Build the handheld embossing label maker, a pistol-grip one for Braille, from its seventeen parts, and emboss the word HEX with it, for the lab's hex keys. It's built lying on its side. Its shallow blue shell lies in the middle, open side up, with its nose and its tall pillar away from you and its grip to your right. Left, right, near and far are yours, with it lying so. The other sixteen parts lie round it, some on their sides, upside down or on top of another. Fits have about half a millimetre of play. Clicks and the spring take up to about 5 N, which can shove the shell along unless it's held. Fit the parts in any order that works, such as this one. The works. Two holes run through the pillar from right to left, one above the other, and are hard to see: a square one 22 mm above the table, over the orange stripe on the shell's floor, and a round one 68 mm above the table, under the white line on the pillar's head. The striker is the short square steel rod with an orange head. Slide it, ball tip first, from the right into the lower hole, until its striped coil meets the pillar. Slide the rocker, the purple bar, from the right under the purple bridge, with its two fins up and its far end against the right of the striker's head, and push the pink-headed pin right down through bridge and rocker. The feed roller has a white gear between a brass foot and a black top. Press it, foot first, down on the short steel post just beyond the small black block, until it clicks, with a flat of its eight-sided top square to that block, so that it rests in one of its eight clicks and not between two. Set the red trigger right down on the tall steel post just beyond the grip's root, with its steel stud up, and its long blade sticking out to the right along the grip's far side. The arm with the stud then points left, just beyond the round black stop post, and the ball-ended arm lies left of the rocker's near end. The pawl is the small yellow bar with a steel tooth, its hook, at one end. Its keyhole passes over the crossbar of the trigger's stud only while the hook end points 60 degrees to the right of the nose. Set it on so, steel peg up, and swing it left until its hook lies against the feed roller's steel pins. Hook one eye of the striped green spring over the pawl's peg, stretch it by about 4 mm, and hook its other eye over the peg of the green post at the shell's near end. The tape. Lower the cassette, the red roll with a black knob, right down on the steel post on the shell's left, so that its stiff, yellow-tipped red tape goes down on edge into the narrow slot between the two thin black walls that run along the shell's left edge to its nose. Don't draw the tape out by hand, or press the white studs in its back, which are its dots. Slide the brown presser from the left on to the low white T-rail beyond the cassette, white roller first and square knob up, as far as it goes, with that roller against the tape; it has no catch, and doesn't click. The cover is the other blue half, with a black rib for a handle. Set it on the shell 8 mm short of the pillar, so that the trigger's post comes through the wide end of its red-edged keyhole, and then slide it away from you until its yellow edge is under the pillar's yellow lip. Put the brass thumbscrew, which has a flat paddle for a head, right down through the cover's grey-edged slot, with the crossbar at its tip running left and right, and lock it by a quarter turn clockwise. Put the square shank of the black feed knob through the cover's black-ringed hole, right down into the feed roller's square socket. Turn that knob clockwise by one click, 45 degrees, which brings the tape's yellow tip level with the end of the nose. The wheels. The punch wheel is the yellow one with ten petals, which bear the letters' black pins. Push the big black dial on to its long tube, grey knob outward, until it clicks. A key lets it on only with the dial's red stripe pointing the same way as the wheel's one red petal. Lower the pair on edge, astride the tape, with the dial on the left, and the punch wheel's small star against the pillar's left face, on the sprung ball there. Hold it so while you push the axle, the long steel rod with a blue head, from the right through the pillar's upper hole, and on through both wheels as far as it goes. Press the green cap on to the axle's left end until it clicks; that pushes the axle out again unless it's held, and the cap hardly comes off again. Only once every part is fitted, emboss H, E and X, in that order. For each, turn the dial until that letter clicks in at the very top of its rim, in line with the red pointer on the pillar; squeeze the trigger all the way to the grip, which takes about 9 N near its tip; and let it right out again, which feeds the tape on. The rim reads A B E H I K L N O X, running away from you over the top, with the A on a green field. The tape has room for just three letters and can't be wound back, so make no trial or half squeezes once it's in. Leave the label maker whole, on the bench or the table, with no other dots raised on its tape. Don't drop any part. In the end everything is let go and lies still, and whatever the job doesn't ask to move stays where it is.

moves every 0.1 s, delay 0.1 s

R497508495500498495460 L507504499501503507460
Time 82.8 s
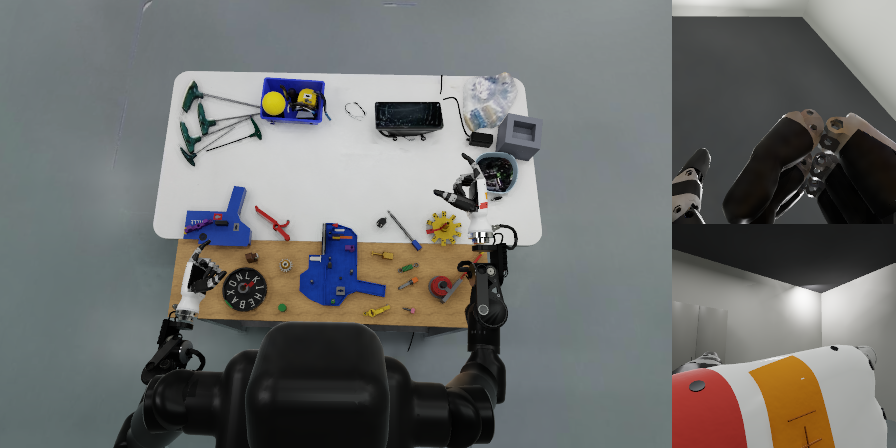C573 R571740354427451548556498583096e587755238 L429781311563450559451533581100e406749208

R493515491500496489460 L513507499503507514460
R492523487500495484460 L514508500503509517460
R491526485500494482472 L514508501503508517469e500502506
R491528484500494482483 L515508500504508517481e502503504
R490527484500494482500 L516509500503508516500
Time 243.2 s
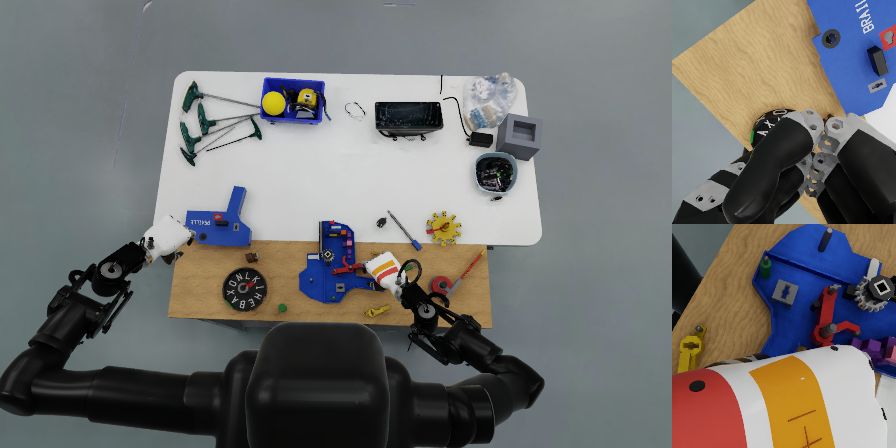C573 R528813302448584487463491593024e601744236 L407781315518598489552500585021e376699237

R516495467499501490500e514486489
R514496469499500491500e512487491
R513496474500500492500
R511498478500501494500
R509499481499501495500
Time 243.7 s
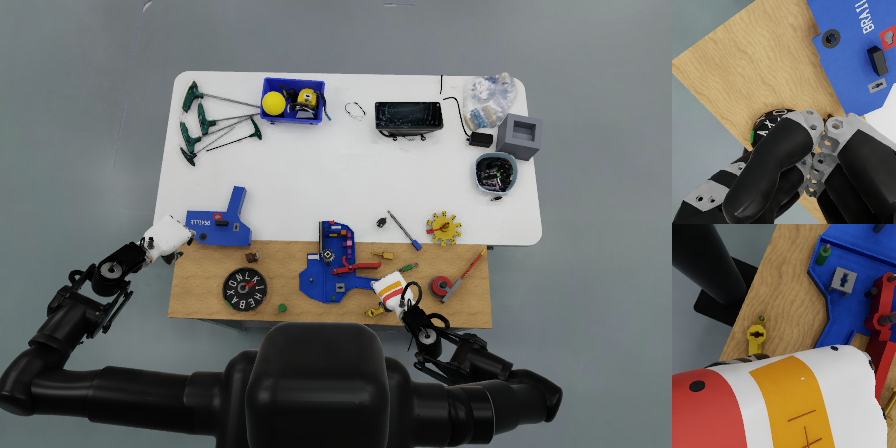C573 R535810288461591488464497593024e606739231 L407781315518598489552500585021e376699237

R507499486499500496500
R504502490500500497500
R503505492
R501506493500500498500
R501504495e497504492
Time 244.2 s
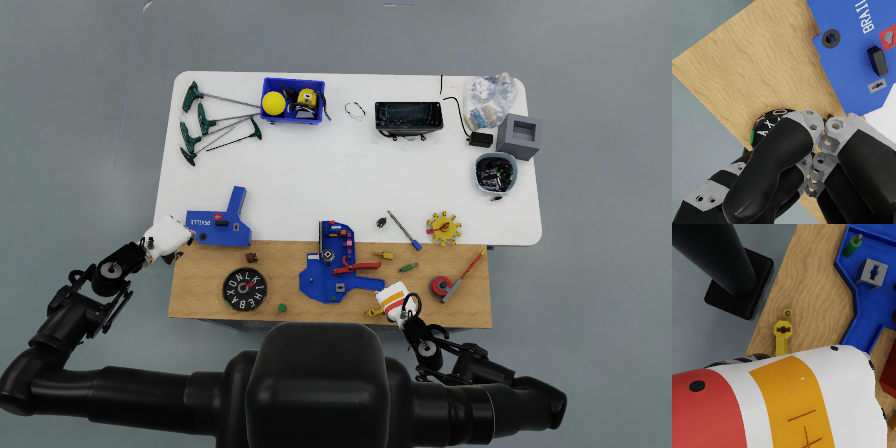C573 R538811282467594488464500593024e607738227 L407781315518598489552500585022e376699237

R499505497e496505492
R498507498
R498508500
R498505500
R499502500
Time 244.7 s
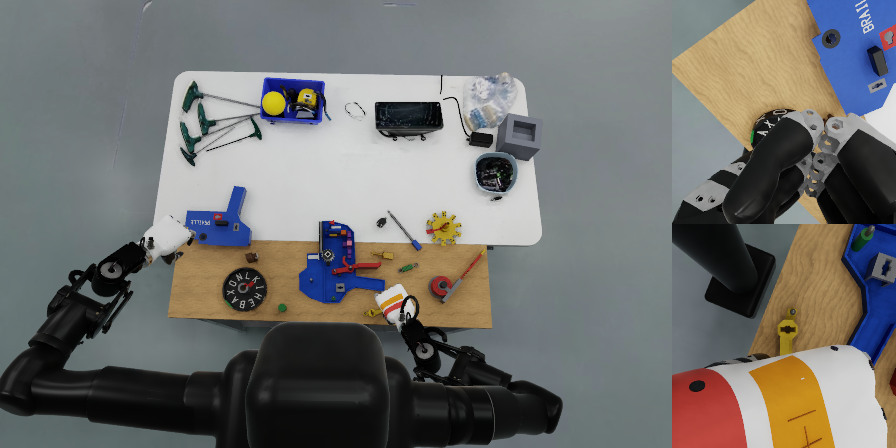C573 R538814281468594488464500593024e606740225 L407781315518598489552500585022e376699237

hold
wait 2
R498506500
R497511499
R497514499
R497513499
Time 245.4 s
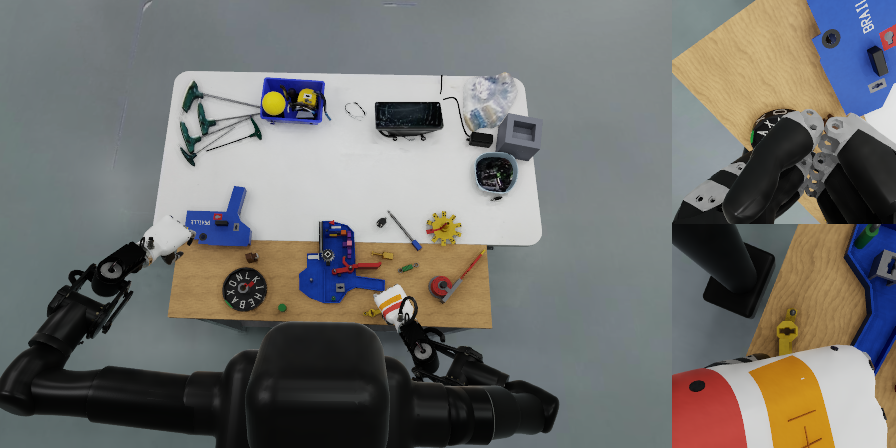C573 R537817281468594488464500593024e605741225 L407781315518598489552500585022e376699237

R498510499
R498508499
R498508500
R498508499
R499504500
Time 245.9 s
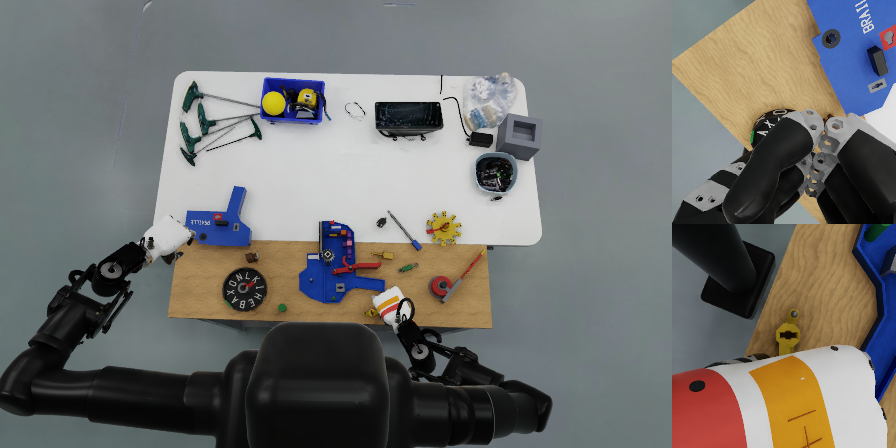C573 R537822281468594488464500593024e603744226 L407781315518598489552500585022e376699237

R499504500e500500507
R499505500e500501508
R500504501
hold
R499500501499500500480
